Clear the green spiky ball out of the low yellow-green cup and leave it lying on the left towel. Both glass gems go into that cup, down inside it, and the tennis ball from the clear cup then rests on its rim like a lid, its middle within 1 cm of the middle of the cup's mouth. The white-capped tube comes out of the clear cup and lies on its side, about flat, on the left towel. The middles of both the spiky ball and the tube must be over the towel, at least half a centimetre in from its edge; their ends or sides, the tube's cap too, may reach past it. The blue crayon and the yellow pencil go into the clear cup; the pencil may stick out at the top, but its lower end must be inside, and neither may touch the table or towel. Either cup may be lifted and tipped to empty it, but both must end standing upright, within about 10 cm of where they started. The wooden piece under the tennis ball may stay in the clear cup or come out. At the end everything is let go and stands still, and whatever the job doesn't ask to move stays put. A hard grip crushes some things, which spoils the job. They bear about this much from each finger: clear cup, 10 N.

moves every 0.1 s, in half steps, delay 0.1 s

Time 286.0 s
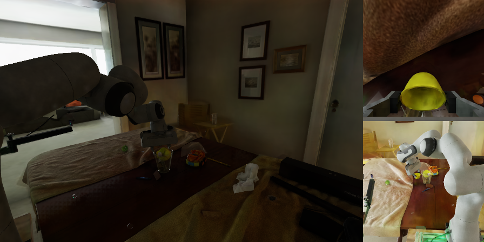C516 R472610470514589457594501534058e437517386

hold
hold
hold
hold
hold
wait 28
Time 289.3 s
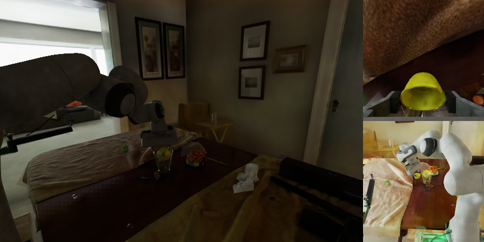C516 R472610470514589457594502534058e437517386

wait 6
R499508501499498499500e494510503
R496524507499496496500e484534507
R496530510497496494500e480546508
R497526511499496496500e480544508
R500516511
R503506509
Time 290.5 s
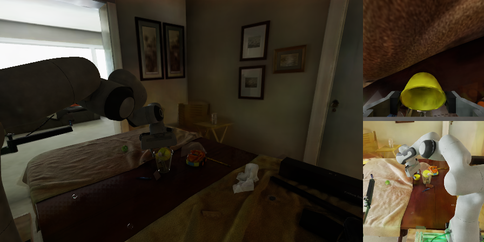C516 R471615471516588456593501536058e436520387

R506498509
R506494506
R506496506
R504498504
R504498504
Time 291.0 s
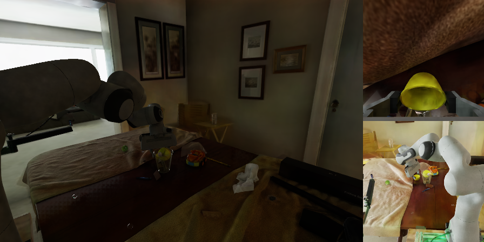C516 R471614471516588456593501536058e435521387

R504498504
R503498503
R501498504
hold
hold
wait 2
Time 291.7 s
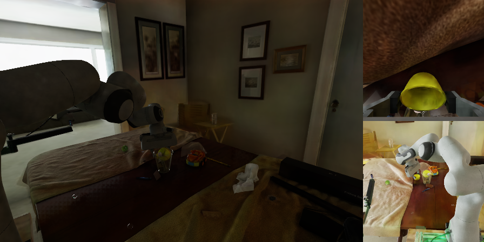C516 R472614472517588456593500536058e435522387

hold
hold
hold
hold
hold
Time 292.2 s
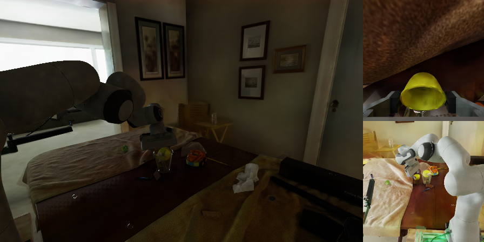C516 R472614472517588456593500536058e435522387

hold
hold
hold
hold
hold
hold
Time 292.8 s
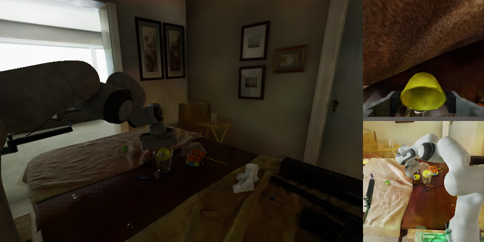C516 R472614472516588456593500536058e435523387

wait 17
R500504500
R500506500
R500506500
R500506500
R500506500
R500506500
R500506500
R500506500
hold
hold
R500500503501500499520
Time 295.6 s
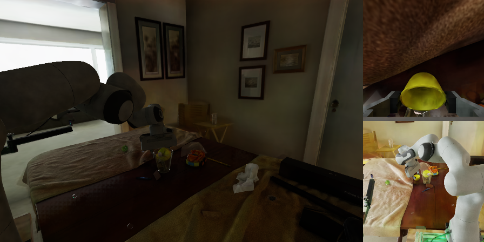C516 R471615471516588456593501536058e435523387

R500500503500500500520
R500500503500500500513
hold
hold
hold
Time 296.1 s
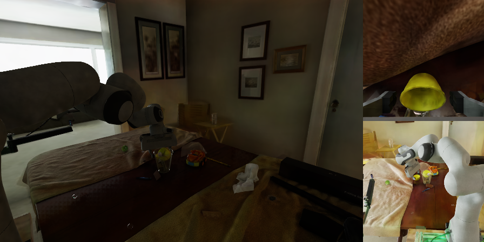C516 R471615472516588456593501536076e435523387

hold
hold
R500476500
R500450500
R497426497503500500500
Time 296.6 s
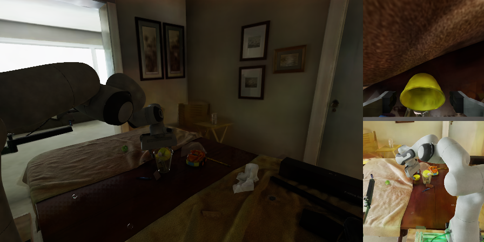C516 R472614472517588456593500536076e435522387

R493406493
R471418467506500503495
R448440439507500504495
R428462416508502506494
R437478416506502506494
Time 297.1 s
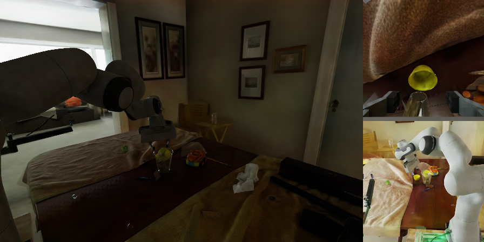C516 R469604473516591461593499537070e436509385

R431482405507502504494
R427482403508502503494
R419484398511504503494
R430482409508502503494
R427480406508502503494
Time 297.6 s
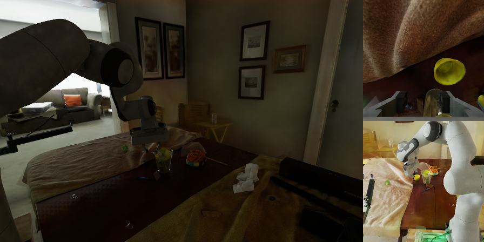C516 R458604462513593465593501537052e438492380

R424478403511502503494
R417480399513502504494
R428480408510502501500
R427478403510502501494
R426478402510502501506
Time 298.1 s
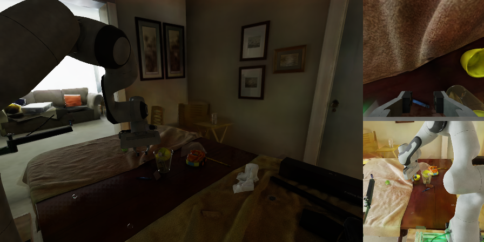C516 R448604452510595470593501536038e438481374

R419480398513502501500
R433480406510502501500
R431480402510500501500
R429480399511500500500
R420482393513500501500
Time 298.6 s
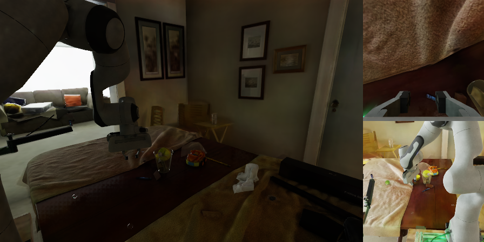C516 R437604443508597476593502536035e436472369

R433482403511500500500
R431482399511500500500
R431482399511500500500
R431484399511498500500
R427486392511498500500
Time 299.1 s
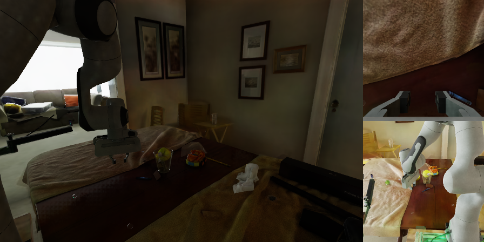C516 R425604433504598482594503535035e433466365

R423488388513498499500
R433488395511498497500
R430488392511498497500
R427488392511496497500
R433486401511496497500
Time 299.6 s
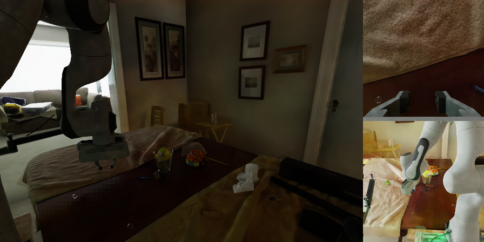C516 R414605422501599488594503534035e430462362

R430488395511496497500
R430488392513498499500
R437488396511498500500
R438490398511498500500
R444492403508498500500
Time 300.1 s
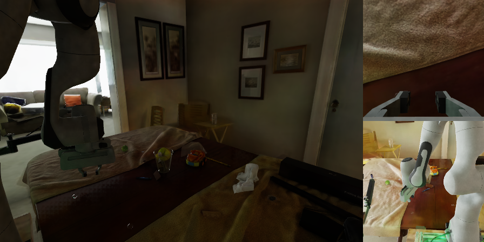C516 R402607411500600495594501535035e424460362

R450492409508498500500
R452492415507498501500
R464488426
R472492435
R478494440
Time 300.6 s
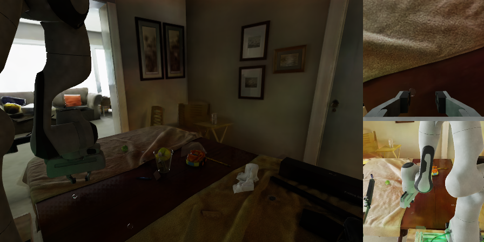C516 R397609405501600499593499536035e417459363

R481498443
R479502445
R476508445
R473512445
R472514446499500507500
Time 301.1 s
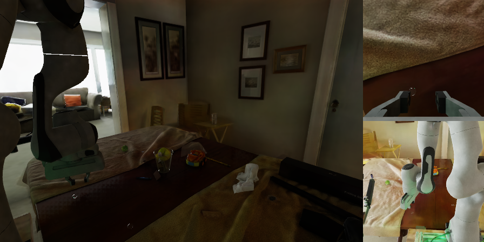C516 R397610404503600501593497536035e414460364

R475512449499500507500
R476508453499500507500
R478504457499500507500
R478502460499500507500
R478500460497498508500
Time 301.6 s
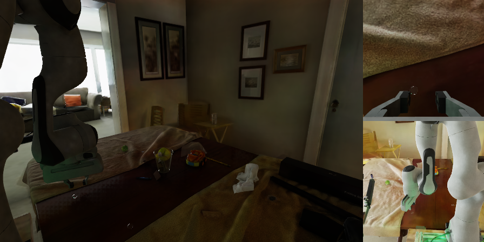C516 R396611403503600501594496535035e412461366

R478500460497498508500
R478500460497498508500
R478500460497498508500
R478500460497498508500
R478500460497498508500
R478500460497498508500
R479500462496500507500
R485498467497500506500
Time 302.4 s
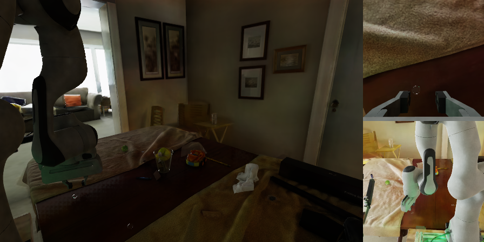C516 R394612400501600501593498536035e411461366

R492496477
R497496486
R500496492
R501496490
R501496490
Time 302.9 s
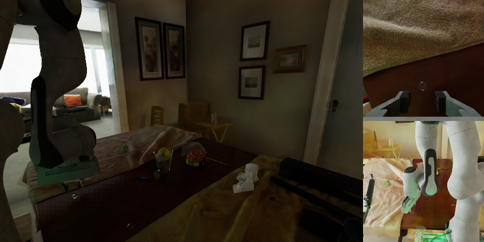C516 R393612399500600500593500536035e412461366

R501496490
R501496490
R501496490
R503496492
R503496494
R503496497
R503496500
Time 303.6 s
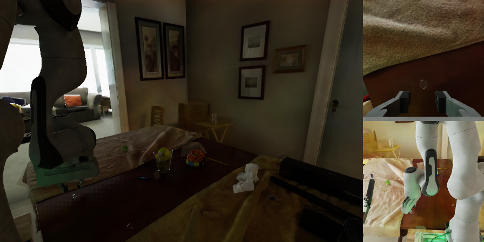C516 R393612398500600500593500536035e412461366

R503496500
R501496501
R501496501
R501496501
R501496501
R501496501
R501496501
R501496501
R500496500
R500496500
R500496500
R500496500
R500496500
R500496500
R500496500
R500496500
R500496500
R500496500
R500496500
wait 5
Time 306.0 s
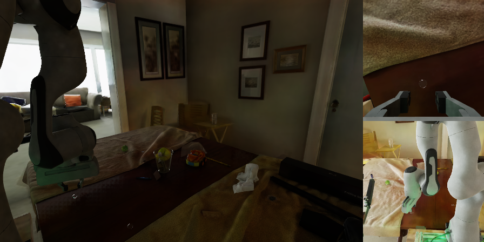C516 R393611398500600500593500536035e411461366

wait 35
R499516504
R497528506
R497538508
R496540507
R493544507
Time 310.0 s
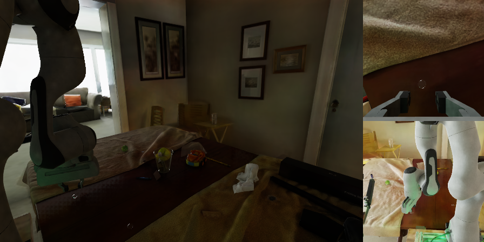C516 R393613398501600501594498535035e409462367

R496544504
R496542504
R497536503
R497534503
R499534501
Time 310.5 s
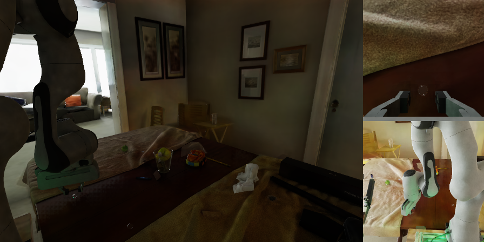C516 R393617399501600500594499535035e406465371

R500534503
R499530501
R499526501
R499522501
R500518500
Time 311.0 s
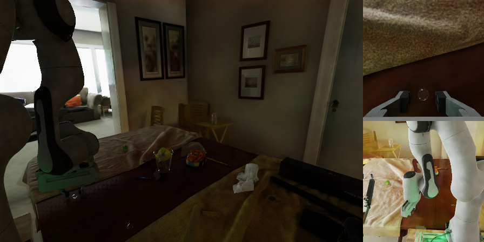C516 R393619399501600500594499535035e403468373

R501516501
R500514500
R500514500
R500514500
R500514500
R500514500
R500514500
R500514500
R500514500
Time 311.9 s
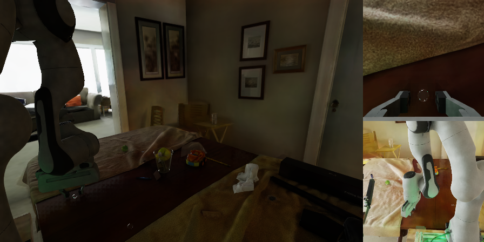C516 R393619399501600501593499536035e403468373

R500514500
R500510500
R499504501
hold
hold
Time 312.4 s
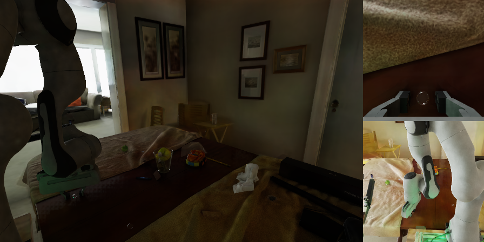C516 R393621399500600500593500536035e402470375

R499498501500500500495
R499498501500500500495
R499498501500500500494
R497498500500500500494
R497498500500500500494
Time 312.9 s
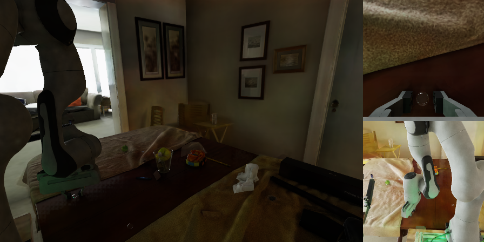C516 R393621399500600500593500536017e402470375

R497498500500500500494
R497498500500500500494
R497498500500500500494
R500498500500500500495
R500498500500502500495
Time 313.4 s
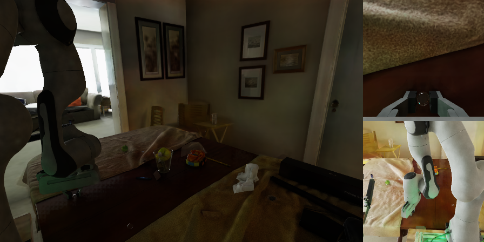C516 R393621399500600500593500536017e404470375

R511476517500502500507
R514474520
R528448537
R548442554
R559442565
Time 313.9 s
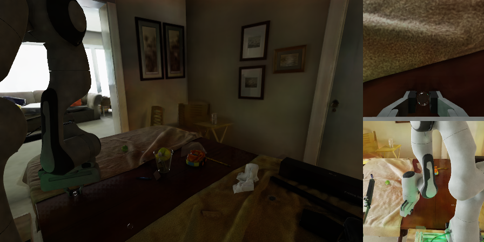C516 R393619404499600500594501535017e413468373

R565448568
R552462550
R545470551
R544472553
R548472563494498497500
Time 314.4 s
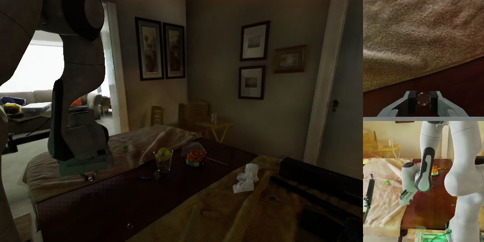C516 R403612417499600502594500535017e426465367

R541476550
R544478553
R545480554
R548480563496496501500
R539488551494496503500
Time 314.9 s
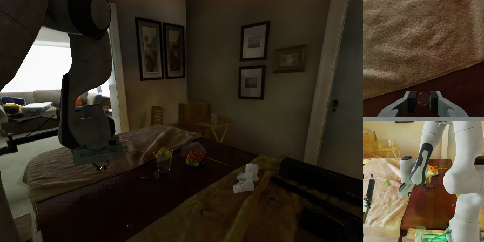C516 R412606430502600502594497535017e431465365

R541492553496498504500
R544498553493498504500
R551496560491498506500
R541500550493498507500
R548502548493498507500
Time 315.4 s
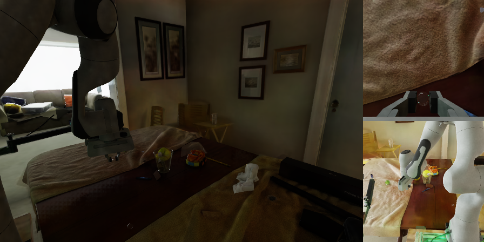C516 R421603441503600503594496535017e435467365

R553506546493498507500
R562506548493496507500
R549506539493496507500
R555508536494496508500
R559510534494498508500
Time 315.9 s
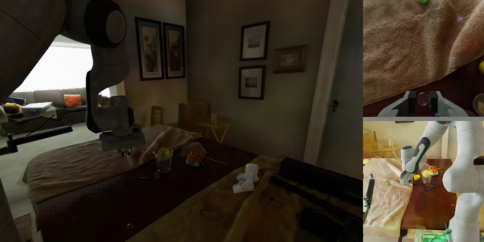C516 R433602450503600502594496535017e440471366

R570512537494498508500
R558512530494498508500
R559512531494496508500
R561512533494496508500
R568512537494496508500
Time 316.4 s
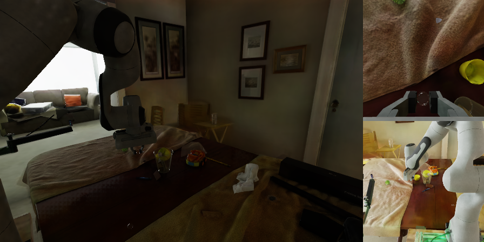C516 R446602457504600502594496534017e445476367

R554510531494496508500
R558512533497496508500
R561512536496496510500
R569512539496496510500
R556510534496496510500
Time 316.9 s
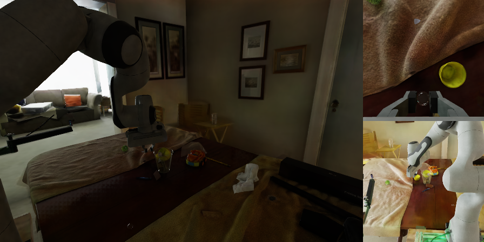C516 R460603463504600501594496534017e450482368

R552518533497496508500
R544522530497496508500
R538524527496496510500
R535524524496496510500
R525520520497494508500
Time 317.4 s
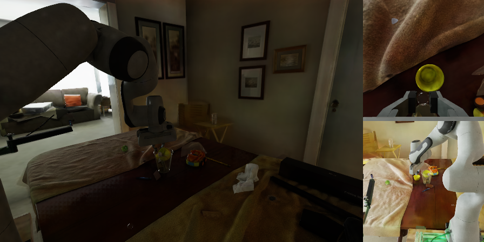C516 R470605468504600501594496533017e453489370

R513522513497494508500
R501524507497494508500
R494524503497494508500
R491520503497494508500
R491518503496494507500
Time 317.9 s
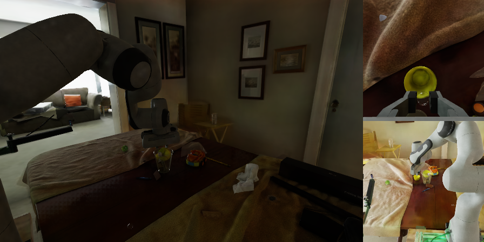C516 R473608470503600501594497533017e454494371

R491516503497494506500
R491516503497494506500
R491518503497494506500
R491514503497494506500
R491512503499494504500
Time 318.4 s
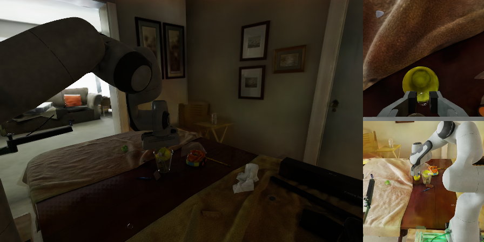C516 R473611470502600501594498533017e454496371

R493508504499494504500
R493504504499494504500
R491502506499494504500
R491502506499494504500
R490504504499494504500
R491504503499494504500
R491504503499494504500
R491504503499494504500
R491504503499494504500
R491504503499494504500
R491504503499494504500
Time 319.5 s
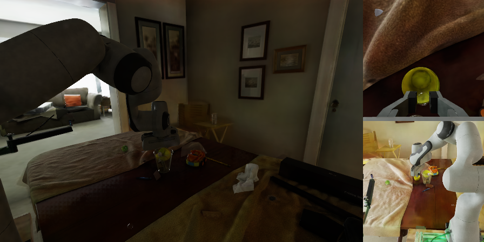C516 R473611470502600500594498534017e454496372

R494502503
hold
hold
hold
hold
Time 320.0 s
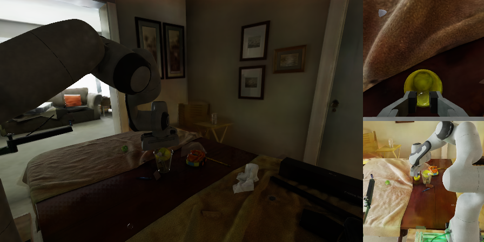C516 R472612470501600500593499536017e453496372

hold
hold
hold
hold
hold
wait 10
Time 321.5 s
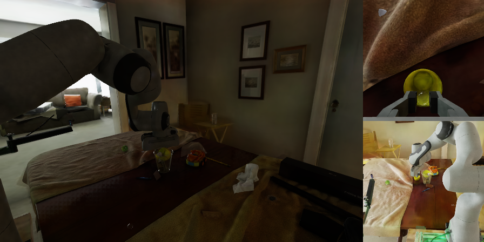C516 R472612470500600500593500536017e453497372

hold
hold
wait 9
R501500499500502500514
R501500499501502501513
R501500499500500500509
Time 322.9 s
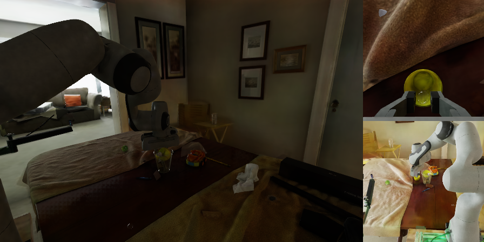C516 R472612470500600500593500536031e453496372

hold
hold
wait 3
R501464499
R501428499500502500500
R500384489500504500508
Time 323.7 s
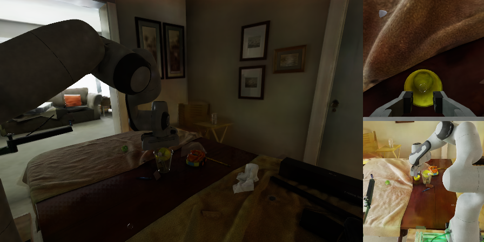C516 R472610471500600500593500536028e453494371

R499350476500506500508
R493368439499506499505
R486402404
R480440377496504499500
R479470391
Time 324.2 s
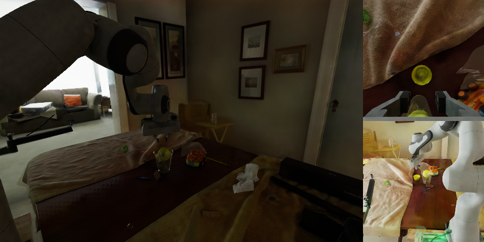C516 R473590467500600500594500533035e453482365

R478486390
R477490388501506499500
R475492381501508499500
R478490398501508499500
R478486392500508497500
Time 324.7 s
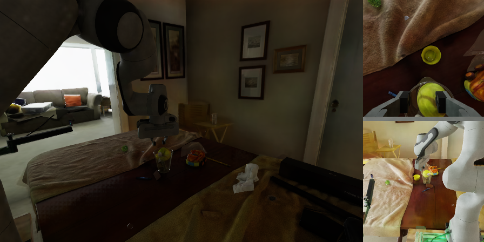C516 R471590451499600500594501533035e452472356

R478484390500508497500
R475486381500510497500
R477486397500510497500
R477486391501510496500
R477486388501510496500
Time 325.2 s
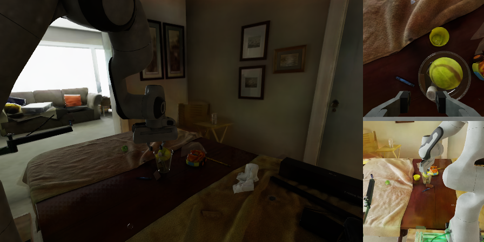C516 R469590438498600499595502531035e450465350

R474486380501510496500
R478486395500508497500
R478488392500508497500
R478490390500508497500
R475494381501508496500
